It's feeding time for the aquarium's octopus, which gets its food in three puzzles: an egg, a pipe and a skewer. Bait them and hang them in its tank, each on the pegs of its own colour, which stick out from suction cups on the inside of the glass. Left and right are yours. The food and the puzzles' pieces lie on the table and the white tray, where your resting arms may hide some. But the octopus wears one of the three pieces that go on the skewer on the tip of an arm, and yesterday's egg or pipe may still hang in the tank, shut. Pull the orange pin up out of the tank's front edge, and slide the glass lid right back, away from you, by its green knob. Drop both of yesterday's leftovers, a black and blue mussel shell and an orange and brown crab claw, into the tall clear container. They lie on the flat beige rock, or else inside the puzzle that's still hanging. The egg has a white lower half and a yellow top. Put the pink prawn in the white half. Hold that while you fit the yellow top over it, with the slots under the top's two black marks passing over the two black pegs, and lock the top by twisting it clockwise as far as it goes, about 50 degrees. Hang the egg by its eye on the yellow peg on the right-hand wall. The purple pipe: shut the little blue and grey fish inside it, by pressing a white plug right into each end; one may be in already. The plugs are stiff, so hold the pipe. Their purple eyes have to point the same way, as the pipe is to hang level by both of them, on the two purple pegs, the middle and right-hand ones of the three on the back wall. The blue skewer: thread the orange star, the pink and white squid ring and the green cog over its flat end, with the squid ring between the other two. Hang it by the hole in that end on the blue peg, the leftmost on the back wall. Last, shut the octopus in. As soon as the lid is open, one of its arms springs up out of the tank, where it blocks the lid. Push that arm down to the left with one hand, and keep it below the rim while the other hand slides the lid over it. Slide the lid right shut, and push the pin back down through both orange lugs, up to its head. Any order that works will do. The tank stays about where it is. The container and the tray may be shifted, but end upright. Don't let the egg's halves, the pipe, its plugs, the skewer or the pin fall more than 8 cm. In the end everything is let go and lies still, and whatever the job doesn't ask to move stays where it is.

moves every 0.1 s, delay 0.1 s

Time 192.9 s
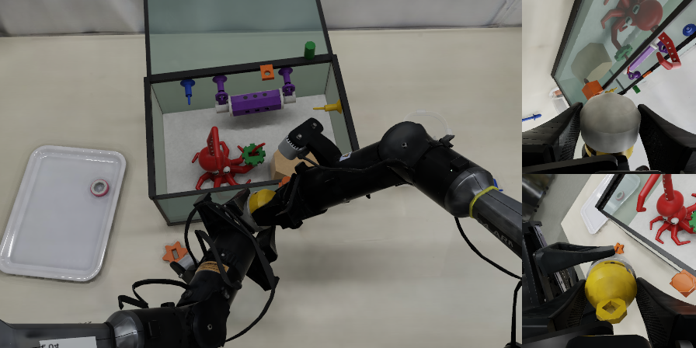C567 R496665308425565493547560565051 L493670310532550581443442558058

R499500499488511498490
R499500499491509498490
R500500499493507499490
R500500499494507499490
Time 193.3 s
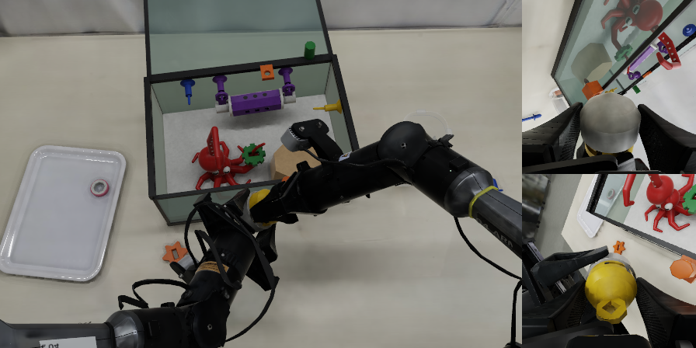C567 R496665308425566493555567550051 L493670310532550581443442558058

R499499499492508499490
R500500500500500500490
hold
hold
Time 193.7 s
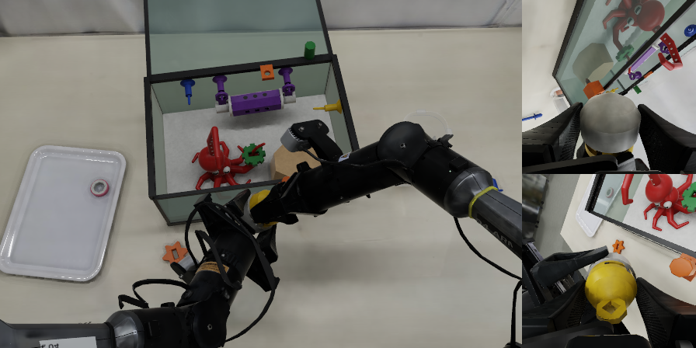C567 R497666308426567493555567550051 L493670310532550580442443559058

hold
hold
hold
L500500500500500500519
